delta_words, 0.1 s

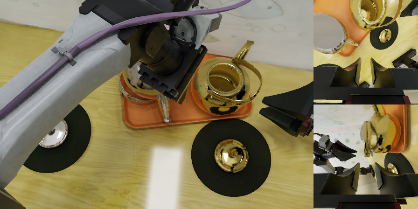R 223 581 229, -81 18 55, 14 98 -11, 42. L 34 533 235, 41 90 11, 73 -26 -63, 26. Camera 699, 0 93 37, 100 0 0

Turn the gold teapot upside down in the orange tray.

R left 1 up 1 near 1 tipnear 1 tipleft 1 open 1 L left 1 down 1 away 2 tipaway 1 tipleft 1 close 1
